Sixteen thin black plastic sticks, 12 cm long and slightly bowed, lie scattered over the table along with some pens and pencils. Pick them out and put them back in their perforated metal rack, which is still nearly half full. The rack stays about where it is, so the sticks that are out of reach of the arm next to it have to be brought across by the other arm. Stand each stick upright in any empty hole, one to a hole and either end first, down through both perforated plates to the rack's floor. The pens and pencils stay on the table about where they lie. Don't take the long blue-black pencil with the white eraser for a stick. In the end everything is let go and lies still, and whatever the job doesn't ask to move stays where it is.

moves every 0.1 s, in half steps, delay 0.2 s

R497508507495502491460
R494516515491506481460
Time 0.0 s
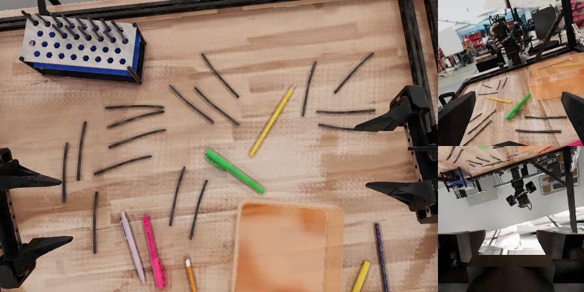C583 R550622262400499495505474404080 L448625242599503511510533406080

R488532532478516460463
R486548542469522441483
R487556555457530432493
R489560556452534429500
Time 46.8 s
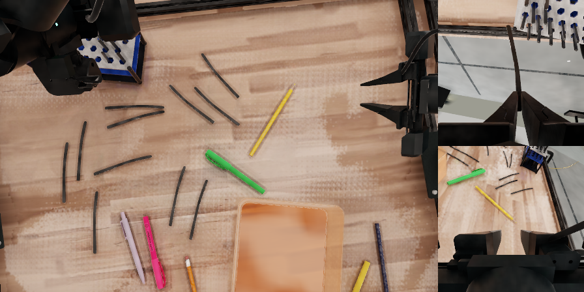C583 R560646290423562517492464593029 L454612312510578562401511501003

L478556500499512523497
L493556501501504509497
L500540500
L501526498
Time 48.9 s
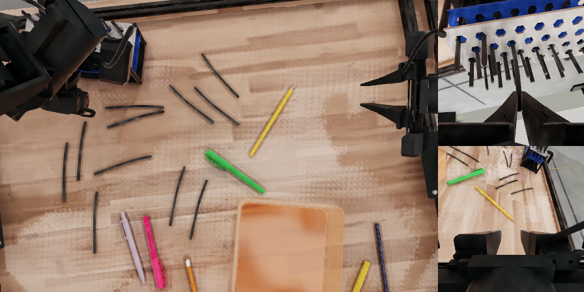C583 R560646290423562517492464593029 L445636312498576565403484516003

L500522500501500498497
L500512500
L500506500
hold
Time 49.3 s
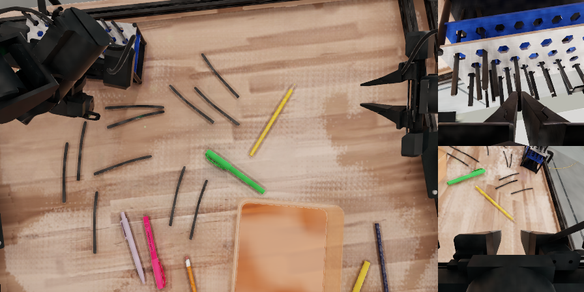C583 R560646290423562517492464593029 L445641312499576565402485516003

hold
R492500499505492493493 L501500498498500499514
R485500500509482489493 L501500498498500499508
R461498499521460476495 L501484498500502500505
R443500502530444465500 L499468497
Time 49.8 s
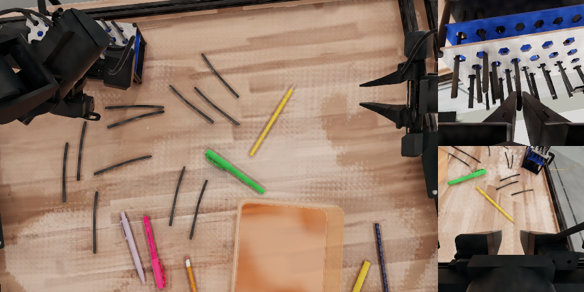C583 R559645290424563516487462592025 L445642312499576565402486516009

R420504503539430460500 L509468480493488471500
R409512505541424459500 L518472464486476442500
R398520504544420464500 L522496453476466424511
R393526506545418467500 L523514451471464420511
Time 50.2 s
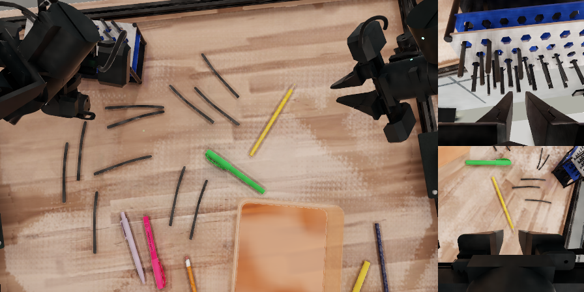C583 R547647290438579502443454568022 L446636310505578563401497511011

R387530506547420470500 L519532451463462423507
R383532504546420474500 L516538452458460425500
R383536504547422477500 L510548452450458433500
R381538504548422479500 L508556451446456438500
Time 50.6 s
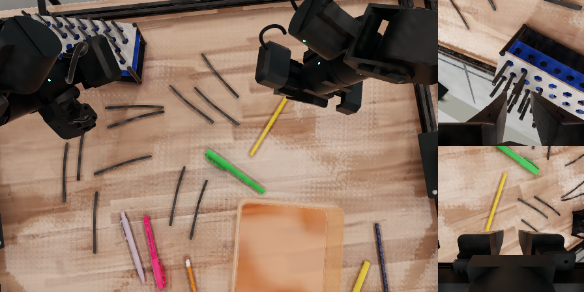C583 R525653291459591498409459510022 L450640300532580551414547480021

R382536502550424480500 L502558451440456442500
R382536502549426482500 L498558449438456445500
R402532501543440486500 L495554450435456448500
R420526499535450489500 L492556447432458451500
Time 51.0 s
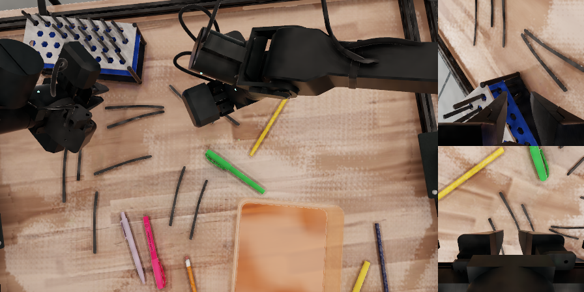C583 R501661292471595509416480450022 L451651290552578534452560436021

R448518500523468492500 L488548458431458458500
R468512499515480496500 L484544465431456462500
R487504501507492499500 L487532486442460469500
R497502501 L488522503455466474500
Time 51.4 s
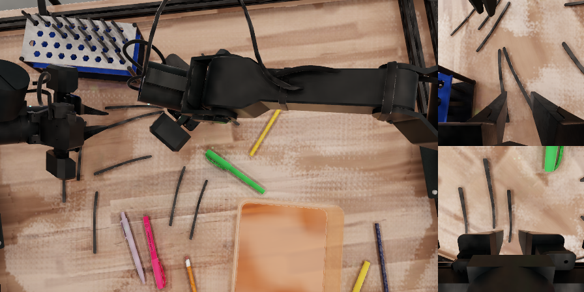C583 R487666292473594520436498423022 L449661281568571518493530405021

L493510512473478482500
L495506511481484490500
L499502508491492496500
hold
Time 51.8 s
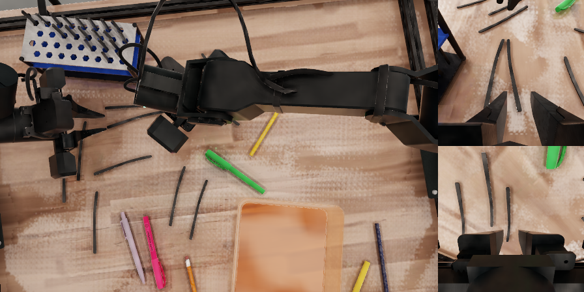C583 R486667292473594522438500422022 L447665281576564514517502402021

hold
hold
R499510502 L505510498501490498500
R497520501 L510522498501478498500
R500528504500502500500 L510532498500478500500
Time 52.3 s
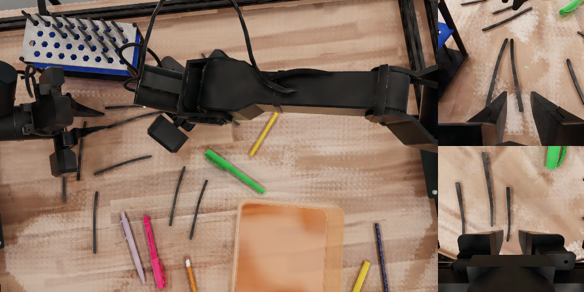C583 R485667292473594522438500422022 L447665281576563515520499402021

R501530503 L507534499500484500500
R500522500 L504526502500490500500
R500516500 L502520501500494500500
R500510500500500500478 L500512500500496500478
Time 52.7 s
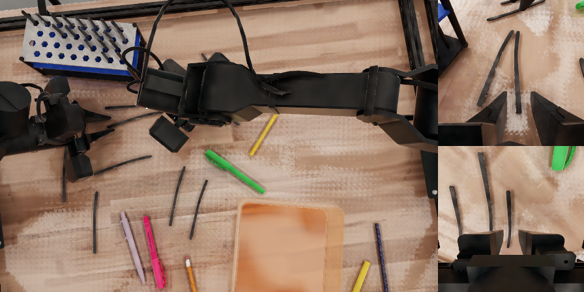C583 R485672292473594522437500422022 L449671281574563525532500405021

R500506500500500500478 L500506500500498500478
R499504502500502500490 L498502499498500499489
hold
hold
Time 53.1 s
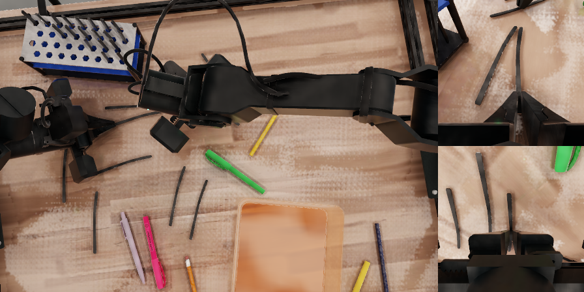C583 R485673292473594522437500422003 L449673281573563527534500406003

hold
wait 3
R507490505501490498498 L506492502510504507497
R512478514499482497498 L512484503519510510497
R529464530499460491498 L525454517541520522497
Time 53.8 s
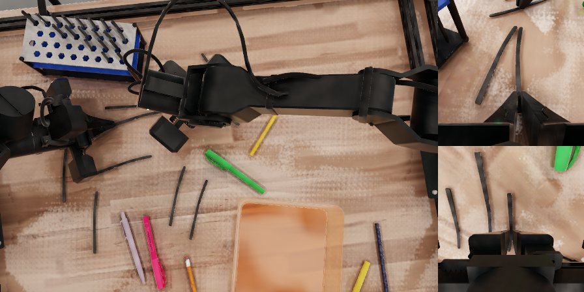C583 R485673293473594522437500422003 L449673281573563526534500406003

R544456545498442488498 L535428526558526533497
R559470556497428486498 L534402543565528547497
R565486561497422488498 L524390556562524555497
R569500562496422494498 L510380559555524560497
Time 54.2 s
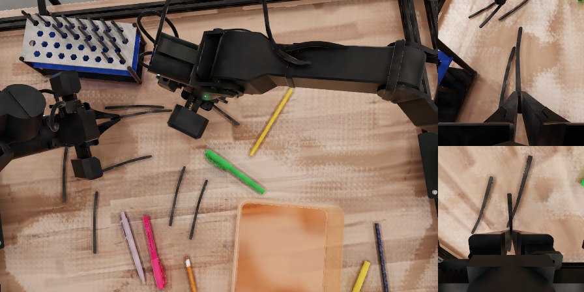C583 R492666299474596512464502407003 L454663285566567535516533407003

R572504561494422498498 L501376555549522564497
R570504560496426505498 L487370551543522568497
R569504558499428508498 L481366544539524571497
R558506549500440511498 L470372535532528577497
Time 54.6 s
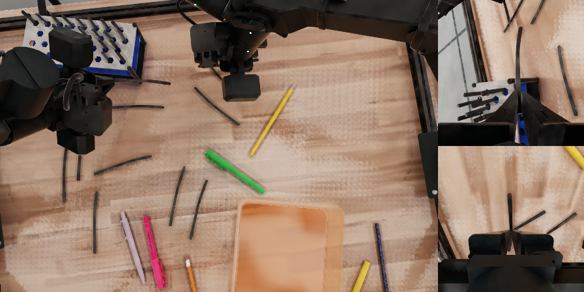C583 R506666312476597494517498401003 L456640296543574551479564426003

R549504538500450511498 L461376531530530582497
R531502524501468509498 L457410523520532585497
R522504516499480506498 L457440519514532584497
R510502507501492503498 L470494513501526570497
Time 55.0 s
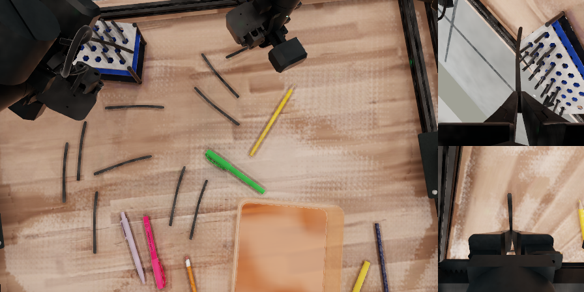C583 R517667321474595482554499416003 L450616304514577563432553450003

L483530510493520558497
L496552505494510530497
L499554502500504511497
L504540502
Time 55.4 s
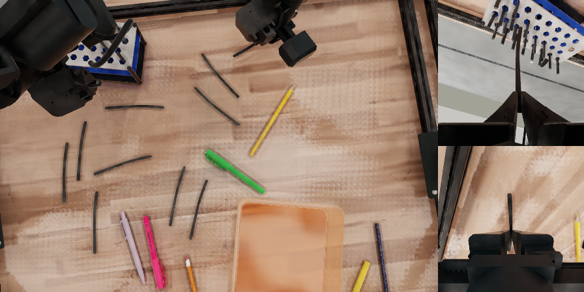C583 R519668322474595481559500419003 L445616306490577563408516464003

L502522501
L500508500
L500502500
hold
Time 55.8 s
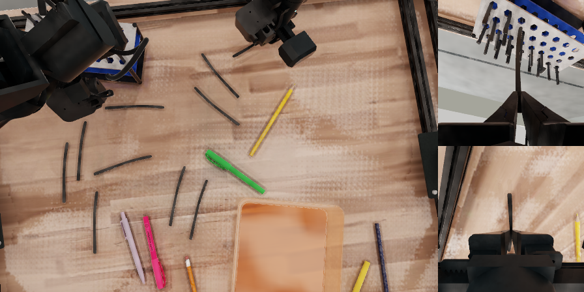C583 R519667322474594481559500419003 L445623306488577563407514466003

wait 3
R499502502 L501504503
R497506501 L501510503499500502497
R498510499 L503516503
R502514501 L502516501
